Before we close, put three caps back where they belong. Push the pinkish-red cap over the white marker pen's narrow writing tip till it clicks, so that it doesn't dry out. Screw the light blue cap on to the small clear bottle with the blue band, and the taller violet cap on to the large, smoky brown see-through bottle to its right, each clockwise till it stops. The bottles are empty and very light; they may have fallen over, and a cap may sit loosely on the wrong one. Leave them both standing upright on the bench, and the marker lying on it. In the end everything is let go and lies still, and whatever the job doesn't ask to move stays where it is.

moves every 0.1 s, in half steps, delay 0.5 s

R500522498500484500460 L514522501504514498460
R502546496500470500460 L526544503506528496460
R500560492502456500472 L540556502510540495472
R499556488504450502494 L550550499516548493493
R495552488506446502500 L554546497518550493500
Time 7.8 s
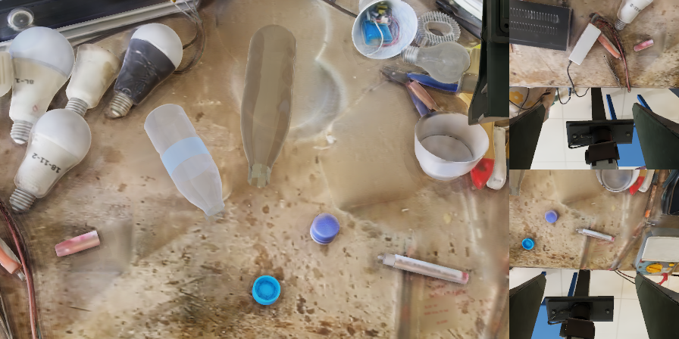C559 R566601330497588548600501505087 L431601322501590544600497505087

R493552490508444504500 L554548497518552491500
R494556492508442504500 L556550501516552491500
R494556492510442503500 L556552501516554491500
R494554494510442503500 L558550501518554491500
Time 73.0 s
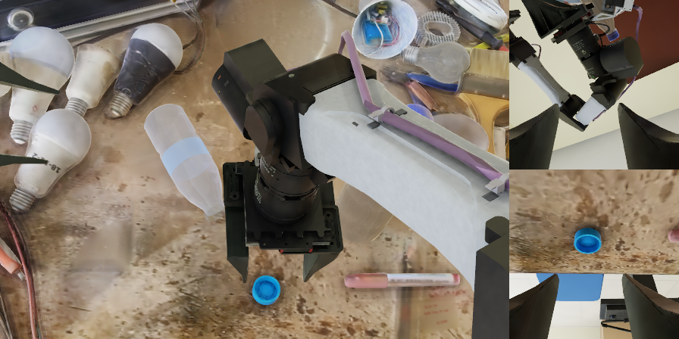C559 R522662316500600501600500506062 L467622333593535509511450586058

R500522498
R500520498
R500524498
R502524496
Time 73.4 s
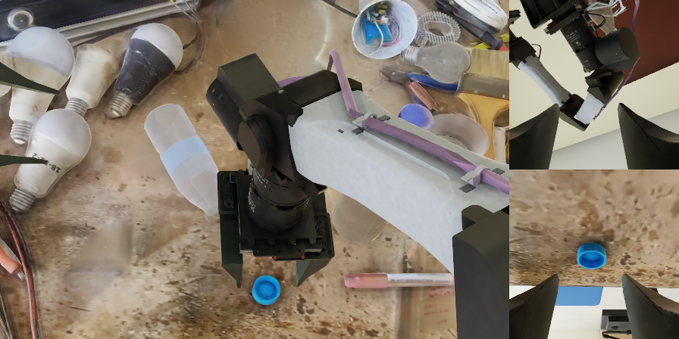C559 R521667316500600501600500507062 L467622333593535509511450586058

R502524498
R502520498
R500514498
R502508498
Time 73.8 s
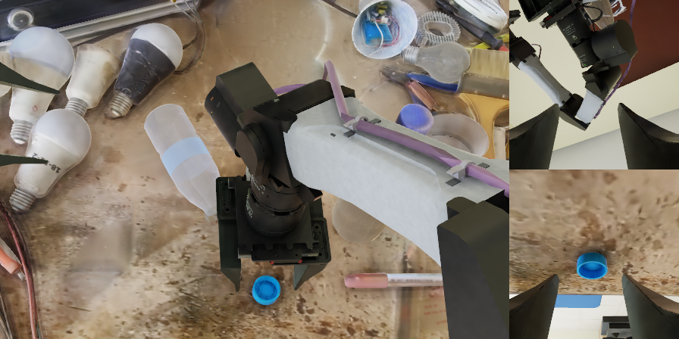C559 R521670316500600501600500507062 L467622333593535509511450586058

R500506500
R500506500
R500506500
R500506500
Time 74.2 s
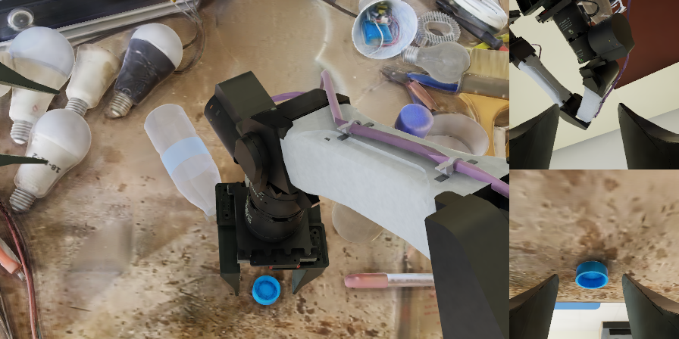C559 R521672316500600500600500507062 L467622333593535509511450586058

hold
hold
hold
R500500500500500500460
R500500500500500500460
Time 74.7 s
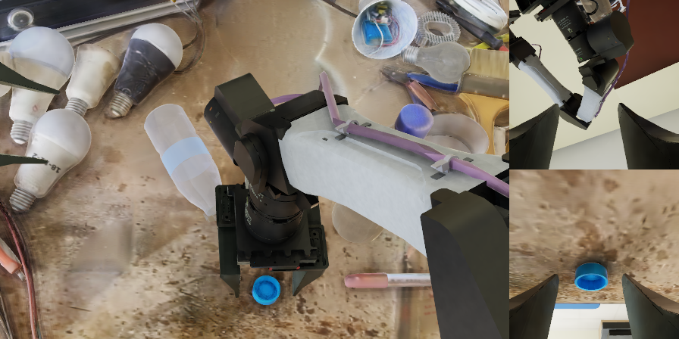C559 R521673316501600500600499507062 L467622333593535509511450586058

R500500500500500500460
R500500500500500500470
R500500500500500500471
R500500500500500500471
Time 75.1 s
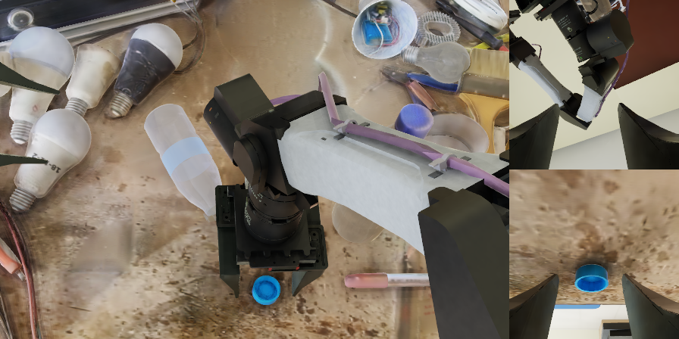C559 R521673316501600500600499506044 L467622333593535509511450586058

hold
hold
hold
hold
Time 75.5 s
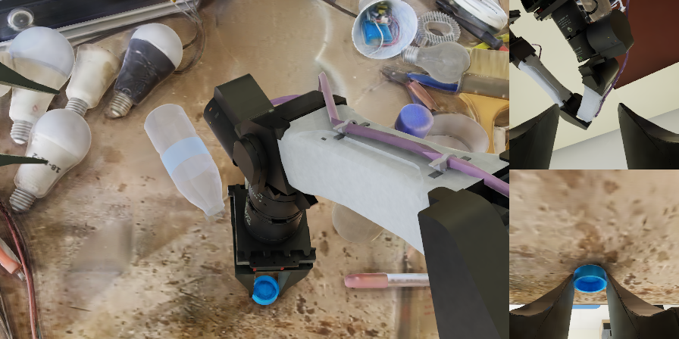C559 R521673316501600499600499506030 L467622333593535509511450586058

R500472500
R500446500
R485430511509506516490
R464420532524510533490
R454420537528514544490
R454430533529516548490
R461442520523516549490
R464450510517514547490
R462450510515512549490
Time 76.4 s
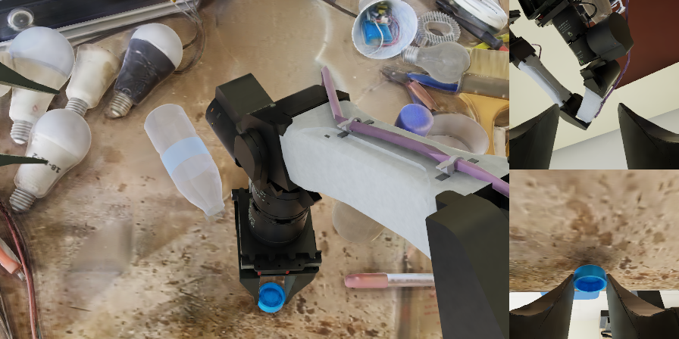C559 R519666315495600501600505505030 L467622333593535509511450586058

R462448510517512551490
R462446508515510551490
R462444506515506551490
R460442508515504551490
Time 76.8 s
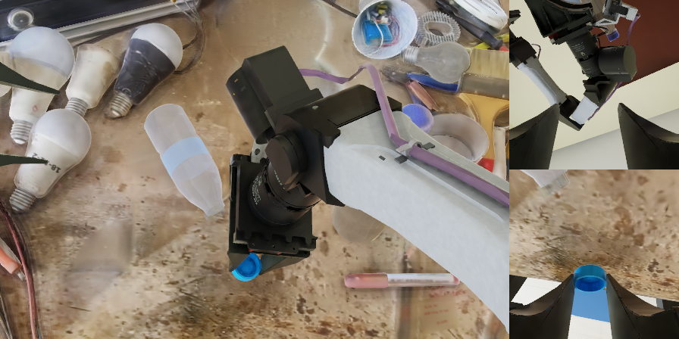C559 R513660319474595515596526501030 L467622333593535509511450586058

R462444506513500551490
R462442504513498551490
R462442504513496551490
R462440502513492549490
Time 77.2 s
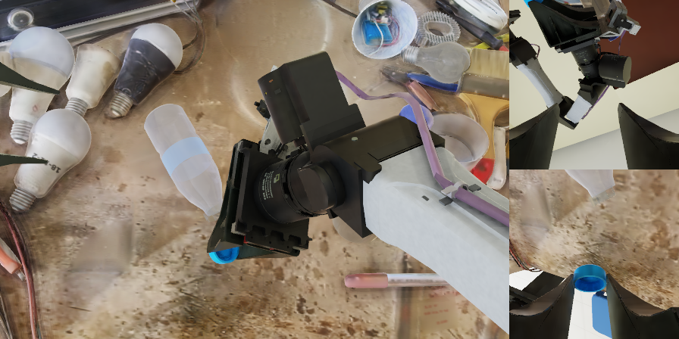C559 R505654322449581528585553501030 L467622333593535509511450586058

R464440502511490549490
R464440502511486547490
R464444500511484547490
R464450500510480543490
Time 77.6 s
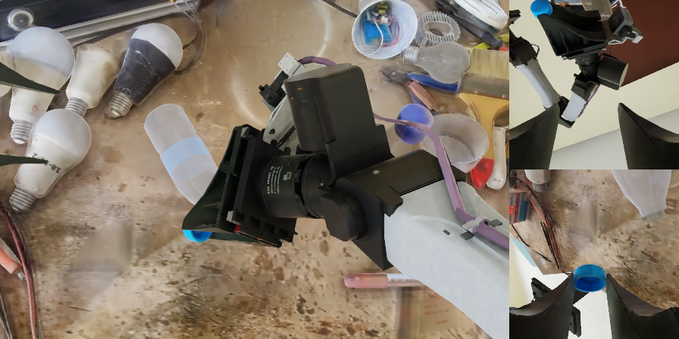C559 R498647325429561535567573509030 L467622333593535509511450586058

R466460498506478540490
R464460500508474538490
R464458500508472536490
R462460498510468532490
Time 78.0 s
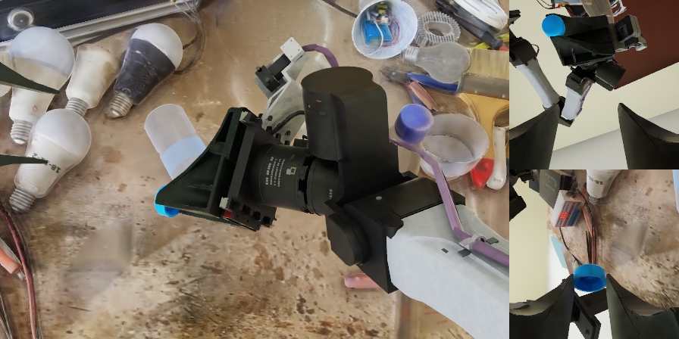C559 R491638328415538537547585522030 L467622333593535509511450586058

R460454500512466529490
R456442508518466527490
R452434509523464525490
R466448504515472517490
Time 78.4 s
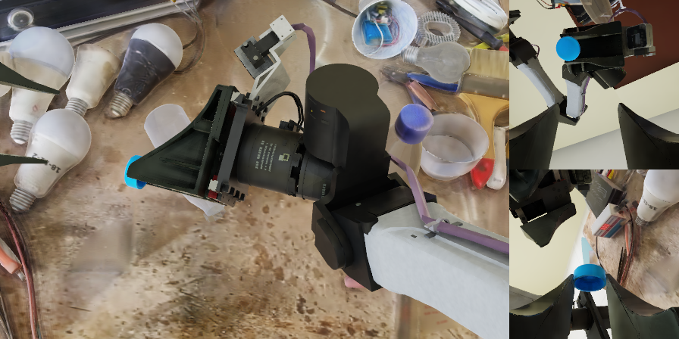C559 R484631330404511528521590538030 L467622333593535509511450586058

R482468499506484508490
R494478498502492504490
R494476502504496504490
R494478504506498504490
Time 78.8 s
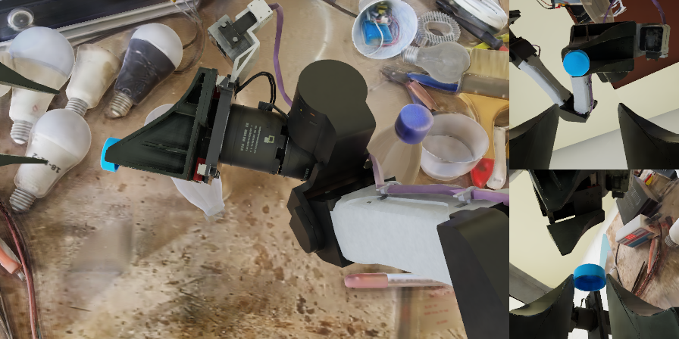C559 R477625332401494512501587550030 L467622333593535509511450586058

R494478506506498504490
R496482504506498502490
R498488504
R498496502
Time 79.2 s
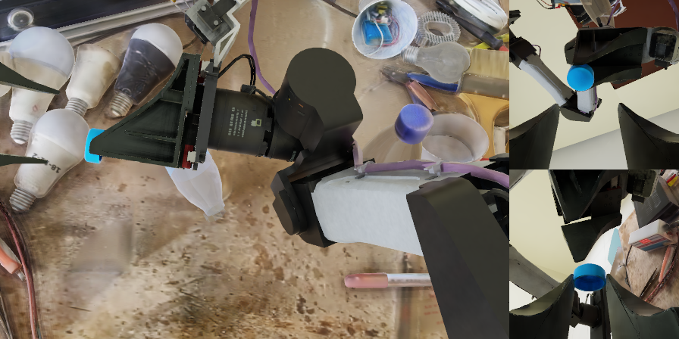C559 R477624331401492508497587549030 L467622333593535509511450586058

hold
hold
hold
hold
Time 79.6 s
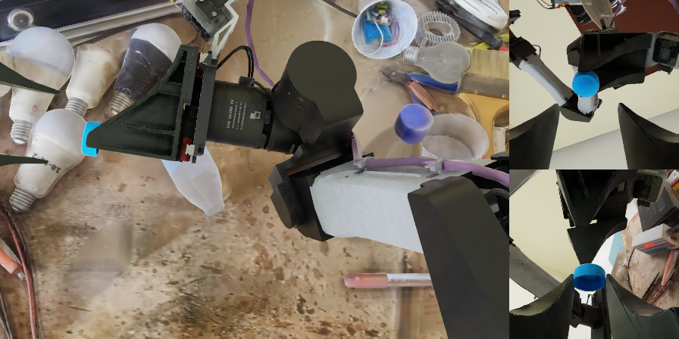C559 R476622332401491506495586551030 L467622333593535509511450586058

hold
L514506499
L526512501500500502500
L526506497
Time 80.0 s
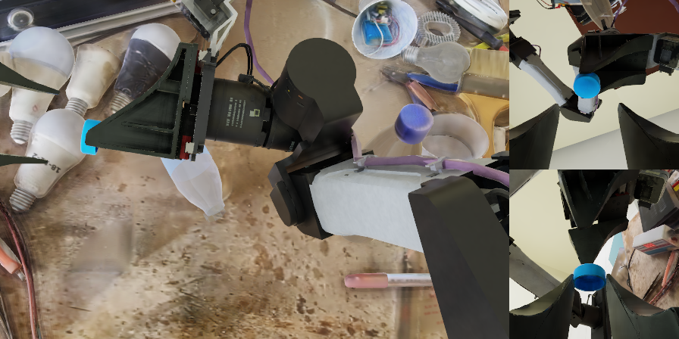C559 R476621332401491506495586550030 L467622333593535509511450586058

L532500494492502498500
L532500494494502498500
L534502496
L526498495494500498500
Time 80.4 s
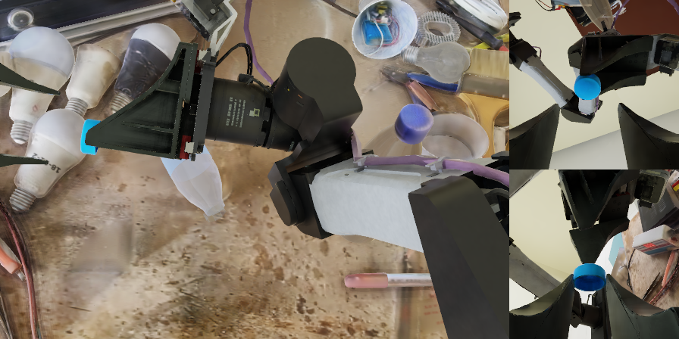C559 R476621332401491506495586551030 L467624333592536511511448585058

L524494495494500496500
L524496497494500496500
L526496497
L528496494496500496500
